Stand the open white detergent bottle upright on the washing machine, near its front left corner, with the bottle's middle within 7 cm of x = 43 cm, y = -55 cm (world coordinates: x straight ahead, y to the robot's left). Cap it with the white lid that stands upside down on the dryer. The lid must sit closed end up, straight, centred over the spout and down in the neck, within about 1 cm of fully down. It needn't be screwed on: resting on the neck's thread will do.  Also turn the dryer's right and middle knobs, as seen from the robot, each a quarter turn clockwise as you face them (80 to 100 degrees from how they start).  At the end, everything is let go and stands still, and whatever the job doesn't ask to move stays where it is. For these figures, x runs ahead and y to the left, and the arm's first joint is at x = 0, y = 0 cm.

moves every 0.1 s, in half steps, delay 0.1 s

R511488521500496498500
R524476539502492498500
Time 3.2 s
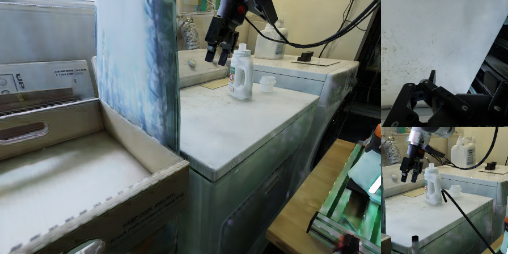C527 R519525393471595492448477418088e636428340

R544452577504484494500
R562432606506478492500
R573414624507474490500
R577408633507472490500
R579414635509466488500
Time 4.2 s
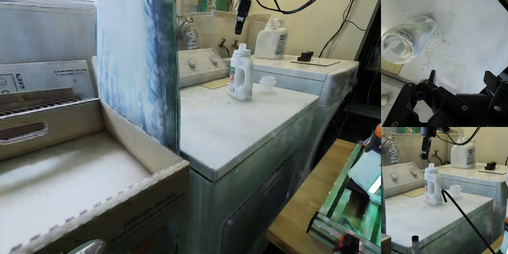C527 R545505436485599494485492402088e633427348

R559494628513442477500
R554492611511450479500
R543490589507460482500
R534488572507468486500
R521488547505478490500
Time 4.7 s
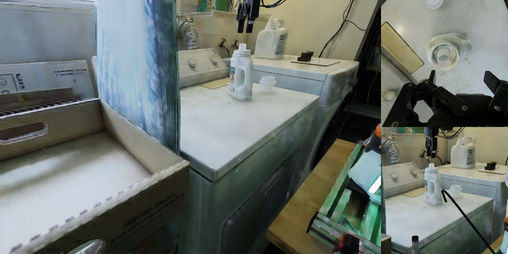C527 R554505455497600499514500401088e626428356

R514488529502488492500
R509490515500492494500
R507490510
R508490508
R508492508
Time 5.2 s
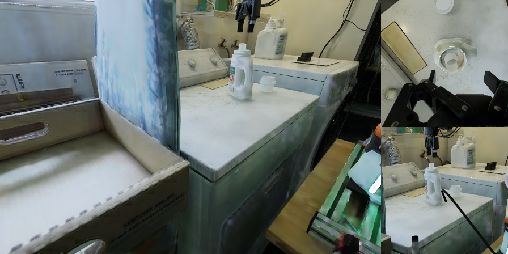C527 R555504457499600500519500402088e624428358

R506492508
R504496506
R502498504
hold
hold
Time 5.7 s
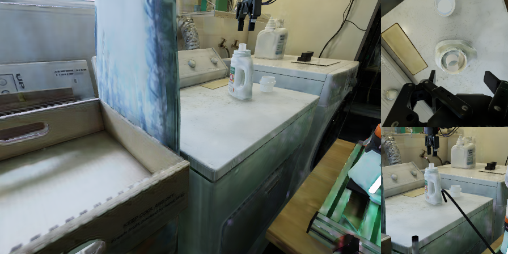C527 R556503458501600500520500402088e623428358

hold
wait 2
R500520500500490502500
R498542502500480502500
R496564504500472502500
R494582506500470502500
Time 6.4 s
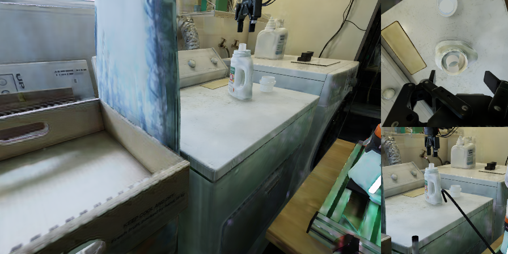C527 R556506459501600500528499404088e622429359

R494588504502478502500
R496586502502486504500
R498576498502494506500
R500566496502498506500
R498544494502500506500
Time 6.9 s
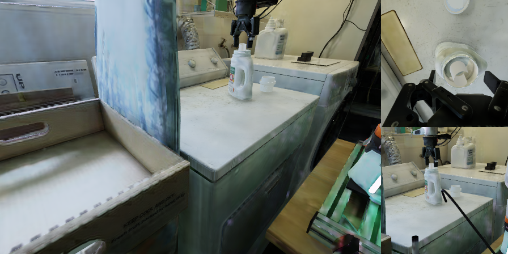C527 R556521460503600500537498407088e619429362

R498526494502500506500
R496512494502500506500
R496506496502500508500
R496506496502502508460
R496506494502502508460
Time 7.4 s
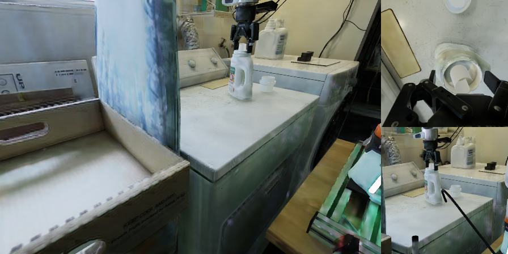C527 R556523460503600500538499407087e619429362

R498506492500502506460
R498502492500500504460
R498502494502500504460
R498502496500500502460
R500502496500500502460
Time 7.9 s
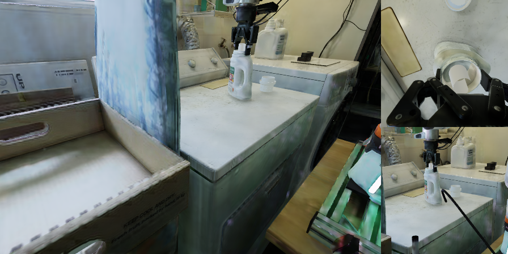C527 R555523459500600500537500407071e620429362

hold
hold
R498502498
R498502498
R498502498
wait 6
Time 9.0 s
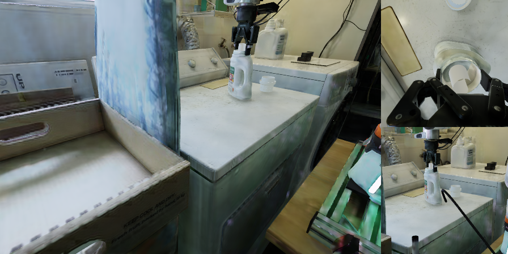C527 R555523459500600500537500407071e620429361

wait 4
R500472498
R500442498
R502388500
R502332504
R532300528
R563286552508504502490
R610332576508504502490
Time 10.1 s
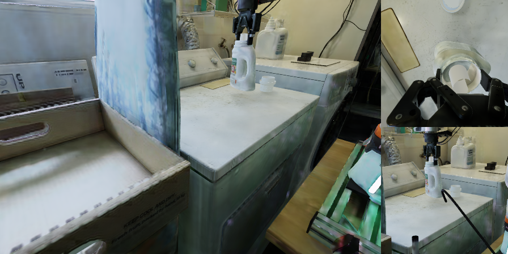C527 R557508459501600497537497407071e622429360

R647382594508504500490
R668428604506504498490
R674450606504504496490
R670456604504504496490
R664454607506504496490
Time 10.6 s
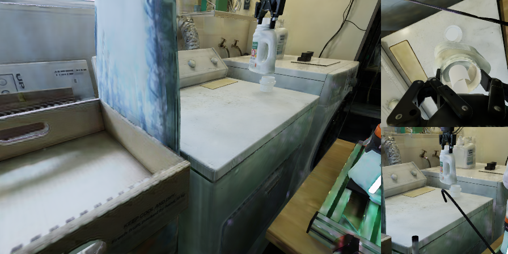C527 R587500474499600498534498406071e626429362

R658452609506504496490
R654450611506504498490
R654450613506504500490
R654450615
R658452615504502498490
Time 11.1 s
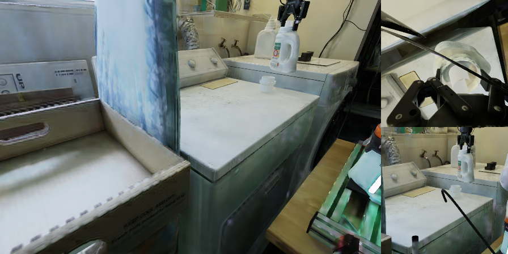C527 R617502490498600499531499405071e625432371

R658452617
R654452615502502494490
R650454615502502494490
R632454606502500494490
R617454597504500494490
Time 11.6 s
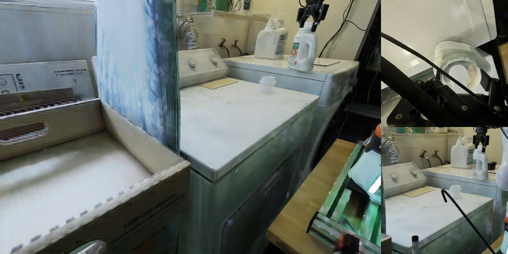C527 R647503506498600499527499404071e624440388

R590454579504498494490
R568452566502498494490
R537448546502496494490
R518448533502496496490
R505450522504496496490
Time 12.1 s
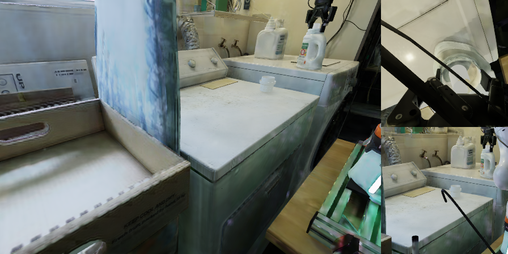C527 R660503515499600498527498404071e627449401

R499448516
R501448512
R504450508
R503452510
R501458512506498498490
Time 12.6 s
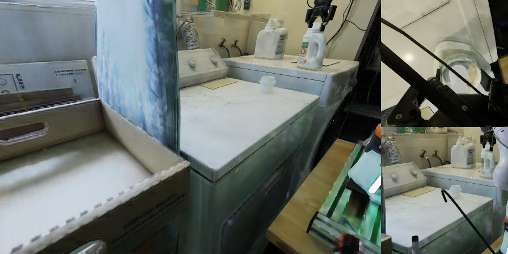C527 R660501515500600497527498404071e628451403

R497466514506498498490
R495478512
R496490508
R498500504
R500504500
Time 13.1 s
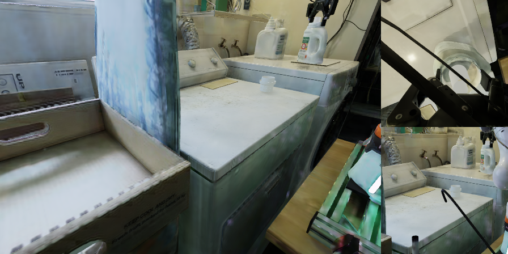C527 R660496517500600500528500404071e629451404

R502504498
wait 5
R498508498
R498518498
R498528498
R498538500
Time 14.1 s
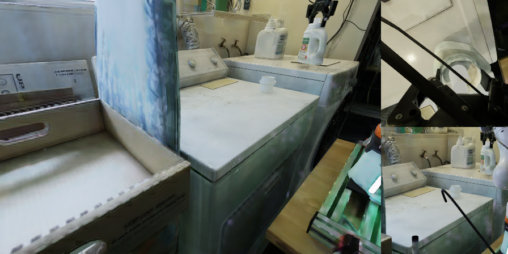C527 R660498517500600500528499404071e629452404

R496542498
R494542496
R494530494
R494518492
R494508492
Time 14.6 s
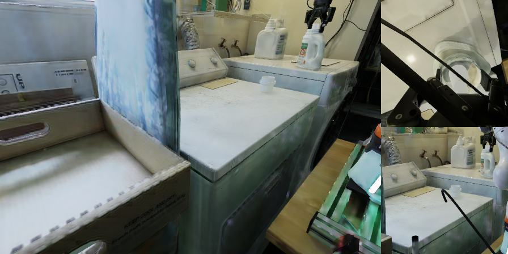C527 R661503518500600500527500404071e628452404

R494510492
R495508490500498500519
R497508488498498500519
R499508490498500500519
R503512490496500500512
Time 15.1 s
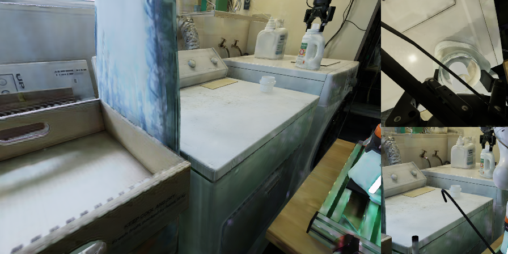C527 R659502518500600502528502404086e627450402

R504520494
R506526498
R504522502
R504514506
R504506508
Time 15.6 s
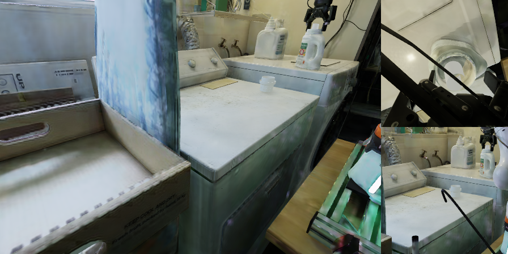C527 R660504516499600500528500404089e627449401

R502502508
R502498508
R502496508
R502494508
R502496506
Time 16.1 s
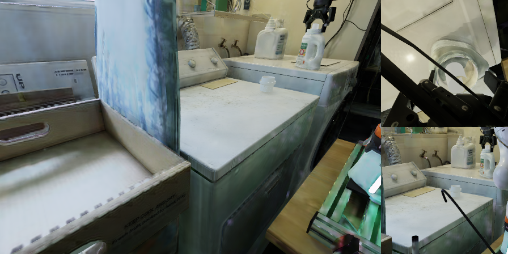C527 R660505516500600500528500404089e627450402

R504498504
R504498500
R504500500
hold
hold
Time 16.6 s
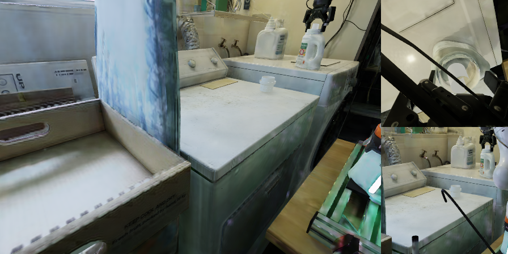C527 R660505517501600500528500404089e627450403

R498500496
R496500496
R496498496
R496498496
hold
hold
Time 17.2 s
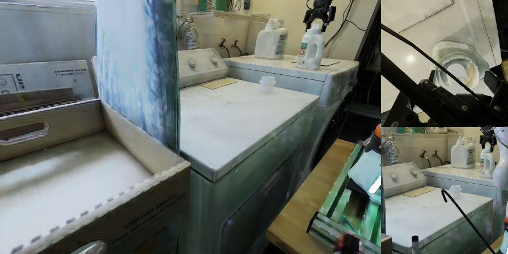C527 R660505517501600500528499404089e627450403

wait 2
R498470500
R498440500
R469430486501506488500
R439436477501512476500
R398488458500520460500
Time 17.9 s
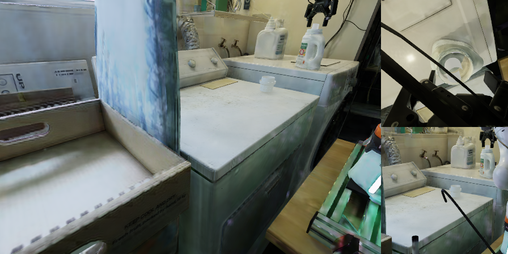C527 R658496516504600500527498404089e625449401

R367534438501526452500
R352574426501528448500
R353598414501528448500
R363606408503526448500
R373604411505526448500
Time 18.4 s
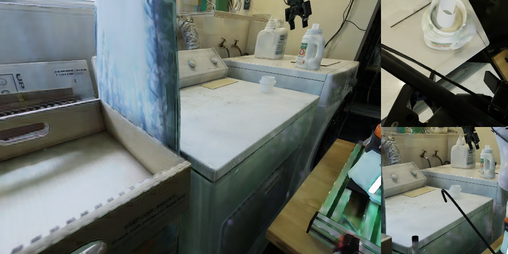C527 R630504506539592494509489401089e610444391

R379600415505526448500
R378594417505526448500
R380590421505528446500
R378590429503528442500
R377588435503528438500
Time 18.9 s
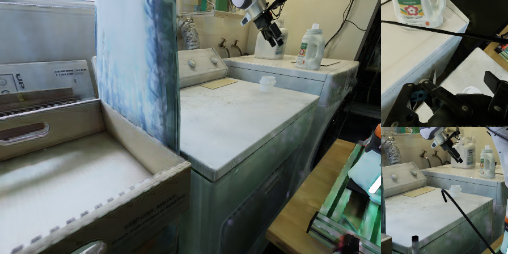C527 R603522489565575485490489401089e594450388

R375584445506528436500
R382588455505526438500
R388594462507524442500
R421602474506518456500
R451608483506514468500
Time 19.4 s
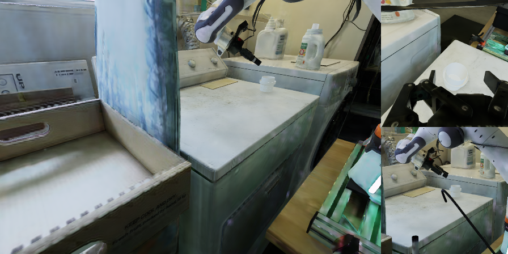C527 R582540476584548473472495404089e576470394

R480590495507510482500
R498570498507508490500
R502536502508506496500
R498512504508504500500
R494502504508504502500
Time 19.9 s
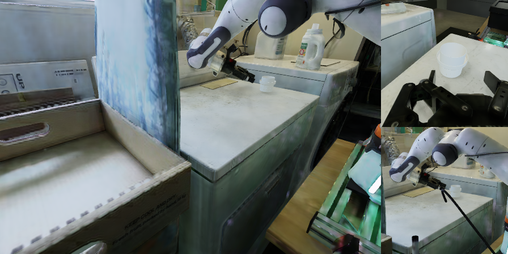C527 R581553475587539471469498405089e570484398

R490500503508502504500
R492500502506502504500
R494502500506504502500
R496502500
hold
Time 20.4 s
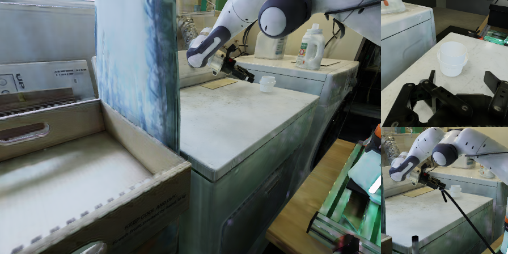C527 R580553475586541471468500405089e571485398

hold
hold
hold
hold
R516508505
R532518510
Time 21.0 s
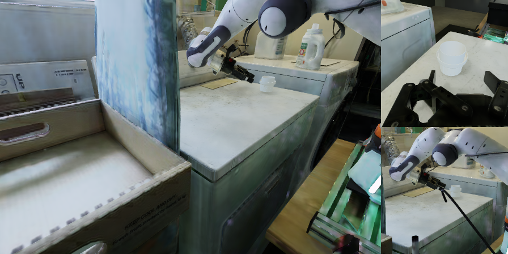C527 R580553476586542471467501405089e571484398

R548528503
R563534489
R569534478
R572530468
R564520466
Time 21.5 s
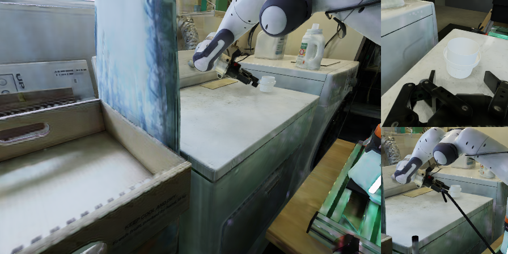C527 R589560477586542470467501406089e572483398

R558512465
R540500470
R525492475498494498500
R515488481498494498500
R511488485500494498500
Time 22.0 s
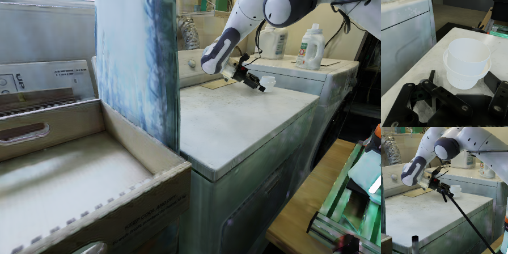C527 R595563474585543469465500406089e573478397

R511490489500494496460
R511490491500494496460
R511492491498496496460
R506496492498498498460
R504498496500498500460
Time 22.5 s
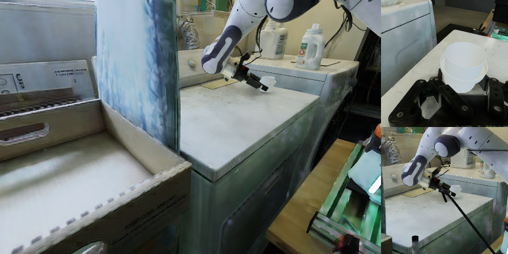C527 R596561473586541471468500405056e573476395

R502502500500500500460
R502502500500500500460
R500502502500500500460
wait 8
R500472502504500500490
R500442504508500500490
R509398511528500500490
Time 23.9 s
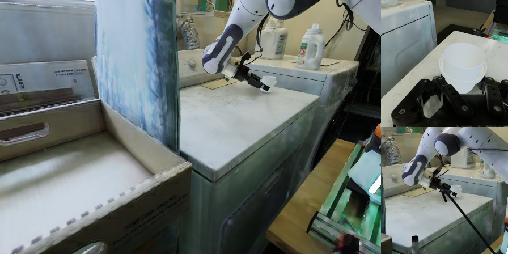C527 R597560473586542472469502405056e574472393

R517362513544500500490
R529360514560500501490
R537372510570500502490
R546390509574502504490
R550404507574502502490
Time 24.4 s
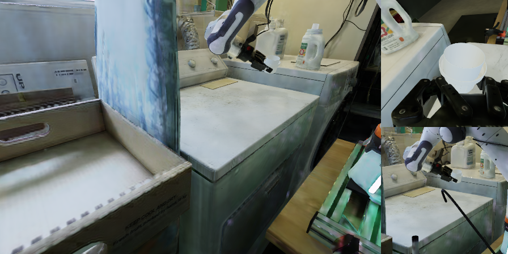C527 R601535481587547490470538413056e579458385

R550410509574500502490
R549410513576500502490
R547410515576498502490
R547410515576498504490
R547412517576498504490
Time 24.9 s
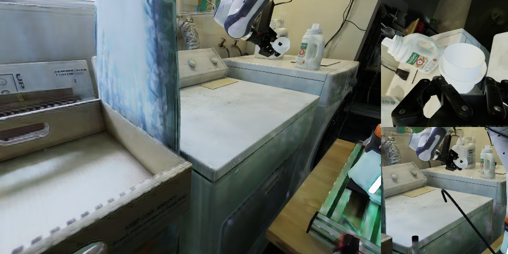C527 R609517488588544515471577443056e590443374

R547414517576498504490
R547418519578498504490
R545420523578498504490
R545426525578498504490
R545428527576498504490
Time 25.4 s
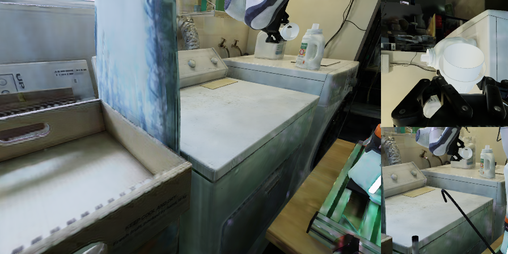C527 R617500494588530536472595488056e602435368

R547432527576500504490
R546434529578500502490
R546436529578500500490
R546436529578500498490
R546438529578502498490
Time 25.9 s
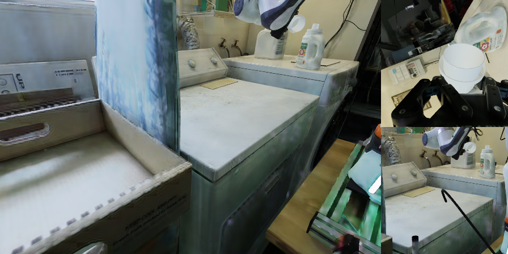C527 R625490500587510548470588536056e608433367

R546438531580502496490
R548436533582504495490
R548434535583506491490
R546432537583508489490
R540424540585508487490
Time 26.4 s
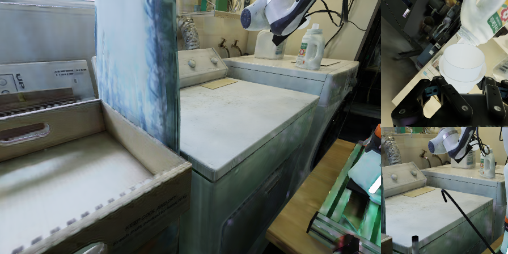C527 R635484505587491548466559573056e603436370

R536418544587508485490
R532416544587508483490
R545422547579508482490
R559432549573508484490
R576452546553508487490
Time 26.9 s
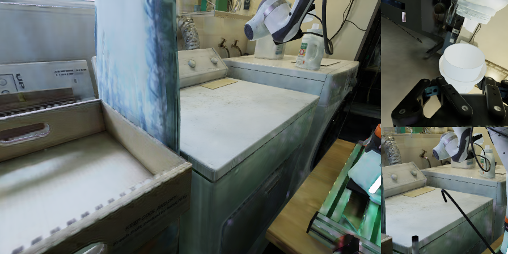C527 R645475512588468536468518593056e591444379

R586468545535508488490
R572480540519506491490
R558482535510504493490
R529480526506504494490
R505476520504502494490
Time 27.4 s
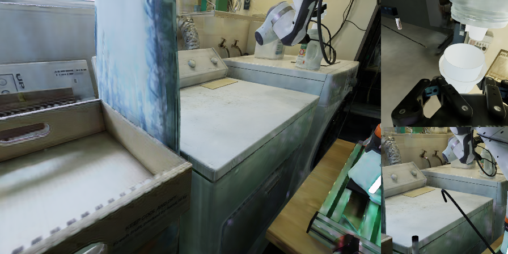C527 R661474517588462529471506595056e589451388

R491476516504502494490
R487476513504502494490
R489478511502502494490
R489478511502502494490
R494482508502504494490
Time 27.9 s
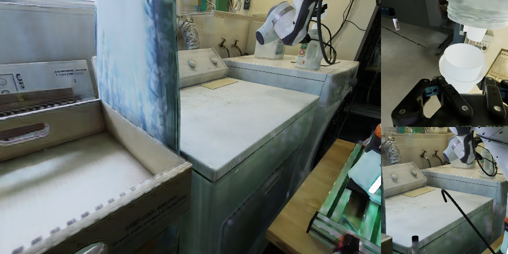C527 R660473518588462529470505595056e589452389

R496486506500504494490
R500490500500504496490
R500494496
R500498494
R500500494
